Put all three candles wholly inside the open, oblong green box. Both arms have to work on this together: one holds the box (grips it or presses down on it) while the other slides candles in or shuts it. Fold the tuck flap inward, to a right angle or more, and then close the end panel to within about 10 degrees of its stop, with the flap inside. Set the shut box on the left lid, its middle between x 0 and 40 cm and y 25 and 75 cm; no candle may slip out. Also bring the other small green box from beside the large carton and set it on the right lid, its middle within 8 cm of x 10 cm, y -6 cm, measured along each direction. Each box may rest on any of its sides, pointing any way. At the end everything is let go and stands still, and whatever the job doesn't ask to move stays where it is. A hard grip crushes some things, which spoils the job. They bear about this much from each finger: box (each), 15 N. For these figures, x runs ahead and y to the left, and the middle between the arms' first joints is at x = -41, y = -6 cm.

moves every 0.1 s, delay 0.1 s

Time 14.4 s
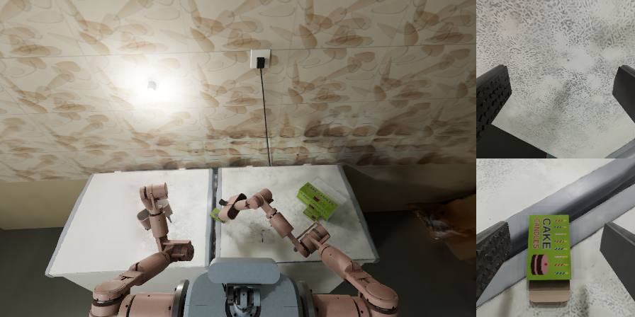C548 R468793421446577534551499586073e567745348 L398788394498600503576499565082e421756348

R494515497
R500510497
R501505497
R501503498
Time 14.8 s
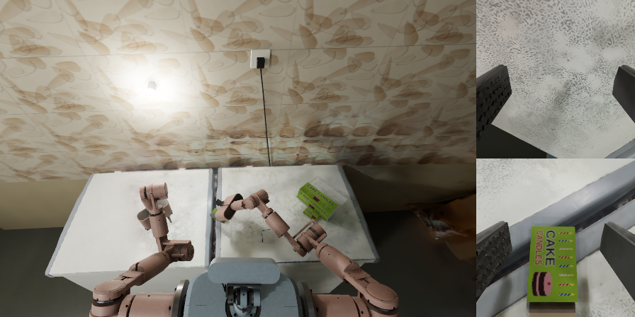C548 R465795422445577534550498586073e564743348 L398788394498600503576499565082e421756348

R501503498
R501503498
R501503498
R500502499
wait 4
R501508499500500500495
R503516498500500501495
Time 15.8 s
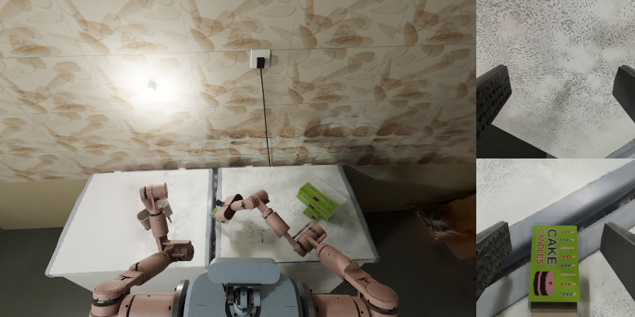C548 R465796421445577533550499586072e564743348 L398788394498600503576499565082e421756348

R503520497500500501495
R503521498500500500495
R501516498
R501511499e504499503
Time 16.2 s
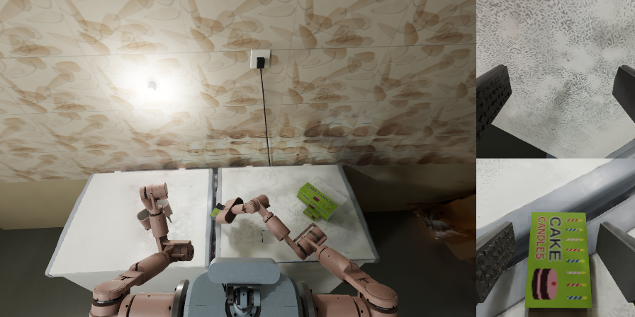C548 R465804420444576533550499586065e565746346 L398788394498600503576499565082e421756348

R500506500500500500495e504497504
R502502502500500499495
R500500500500500500495
R500500500500500500495
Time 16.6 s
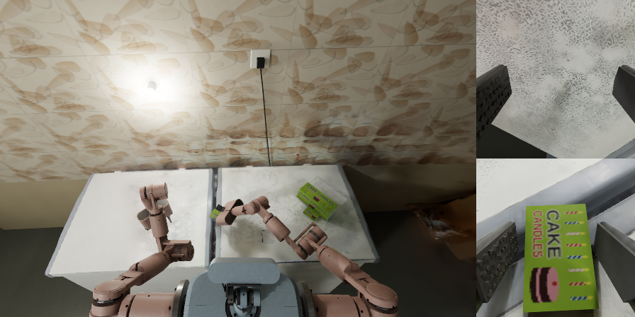C548 R465805419444576532550500587061e565747346 L398788394498600503576499565082e421756348

R502503501500500499495
R501502501500500500495
R500500500500500500495
R500500500500500500495
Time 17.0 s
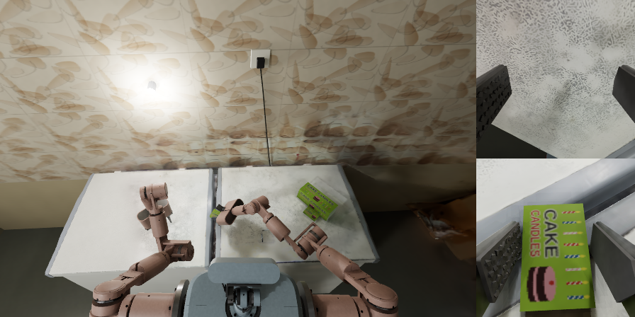C548 R465805420444576532550500587054e565746346 L398788394498600503576499565082e421756348

R500500500500500500495
hold
hold
R503490496500499500500
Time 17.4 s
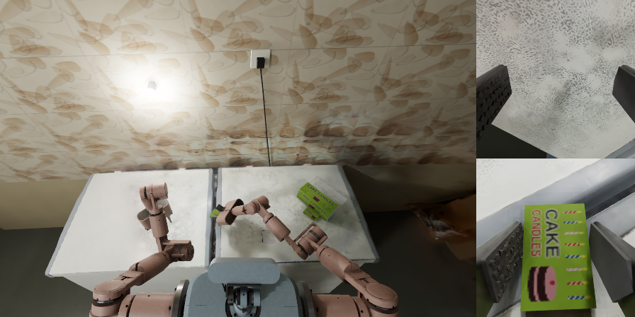C548 R465805420444576532550500587051e566747346 L398788394498600503576499565082e421756348

R508480492500497500500
R523484479500489500500
R537492467500483500500
R546499461500479500500
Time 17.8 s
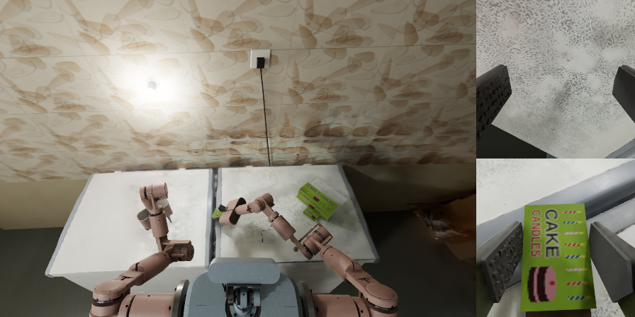C548 R470798413440576526539499592051e574749347 L398788394498600503576499565082e421756348

R548502459500476499500
R545506462499480499500
R541508465499484500500
R526515478500491500500
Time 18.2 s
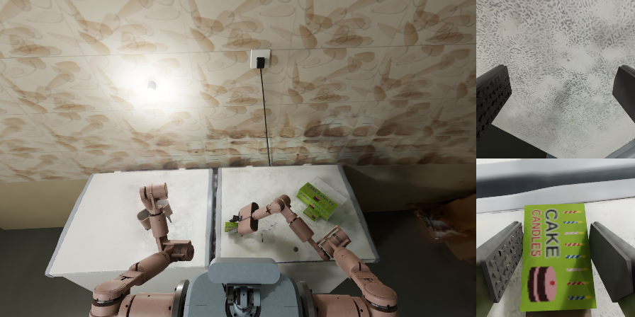C548 R490799393435576504505499600051e593756346 L398788394498600503576499565082e421756348

R513520492
R505514497
R502507499
R501503500499499500515
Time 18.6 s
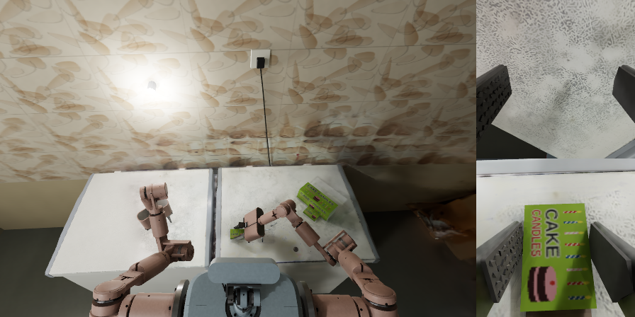C548 R493805390435576502502499600051e598759343 L398788394498600503576499565082e421756348

R500501500500499500515
R500500500500500500505
hold
hold
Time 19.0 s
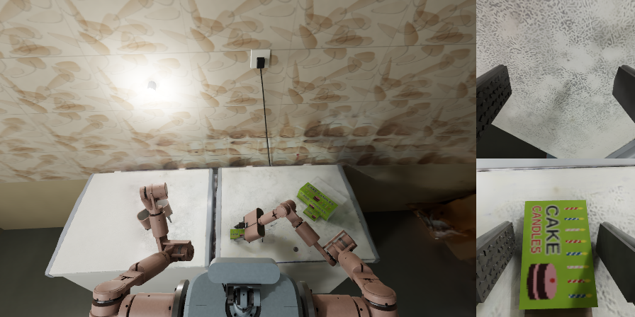C548 R494806390436576501502500600066e599758344 L398788394498600503576499565082e422756348

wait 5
R504490500 L514501500499498499500
R508481501 L528502500497495497500
R523480506500496495500 L547502499494491494500
R537480511501493490500 L560503498492488492500
R546485517502489485500 L567503499491485489500
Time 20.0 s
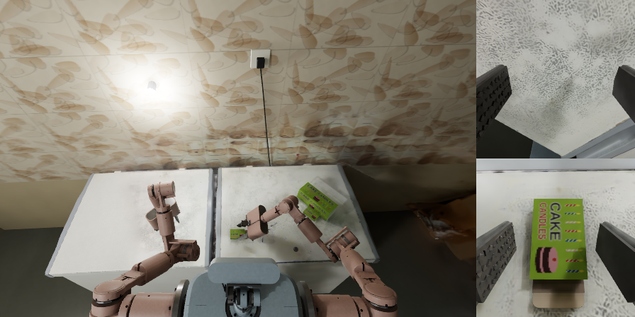C548 R500799390439579498498500600066e601754347 L412790393504600497568500574082e429754348

R551492519503486482500 L568503499491483487500
R552493520504486480460 L567503498491482485500
R552494520505485478460 L567503497492482483500
R552495521507484479478 L567503498494481483500
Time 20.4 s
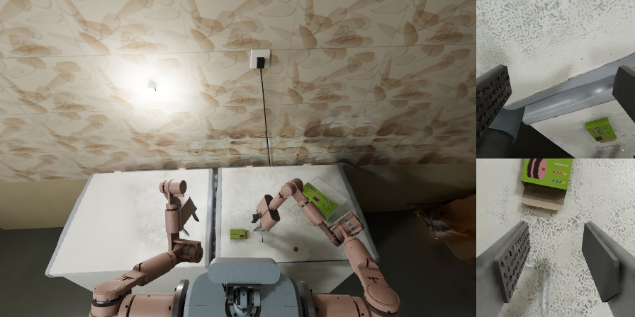C548 R524797398468594492474500596030e602737359 L444791392530595487539500592082e432754346

R551495520508484480489 L567504498494480483500
R549499519507487483495 L567506498496482483500
R546503517507490486500e508493502 L566508497498483484500
R537508513505494491500e510501499 L561511497499486487500e495527471
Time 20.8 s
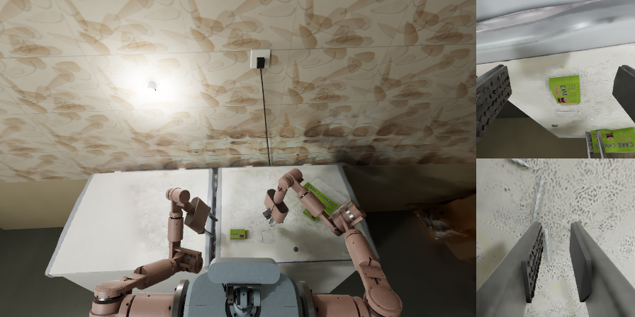C548 R542796405492600498455499589021e602728363 L469793392552585493513500599082e432761340

R527511510502496495500 L557514496499489489500e496523472
R514513505501498498500 L542512497500494493500
R505514501 L529510496500498497500
R501509500 L515504499e497504497
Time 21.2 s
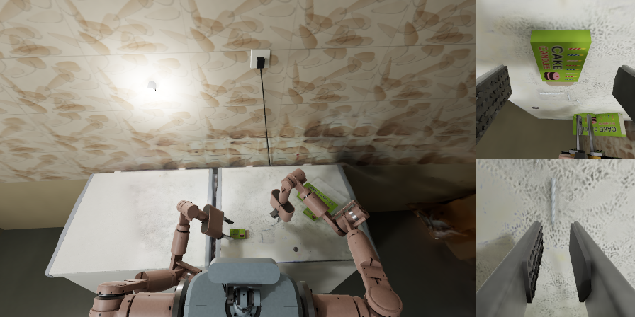C548 R552801408499600500450499587021e605728363 L491797391564577501499500600082e431769330

R501503500 L504501499e494502500
hold
hold
hold
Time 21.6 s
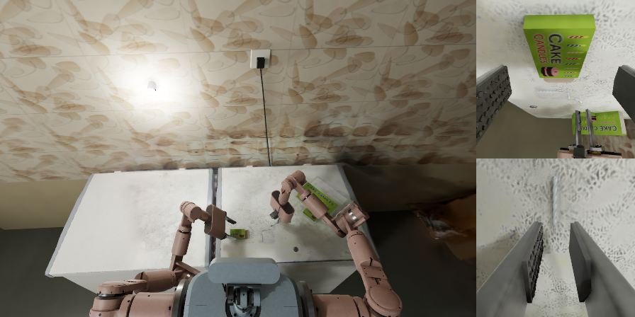C548 R552802408499600500450499587020e605729362 L492797391564577501498500600082e431769330

hold
R500507500 L500507499500500500482
R500514499500501499500 L500514498500499500482
R501514498 L499517498500499500493e480509495
R500511499 L500517498e474509498
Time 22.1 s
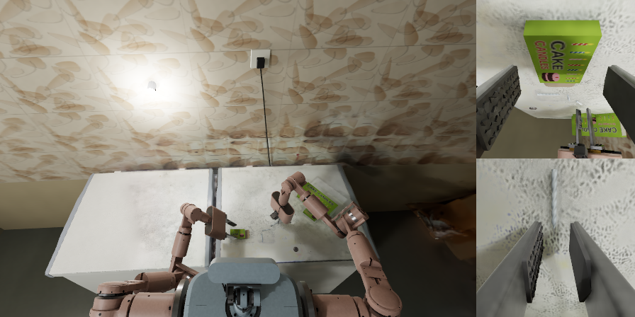C548 R553805408500600501451499587020e605730362 L493800391565576502497500600066e430770328

R499506499 L498515499
R499502499 L498511499
L499505499e488502502
Le489501503
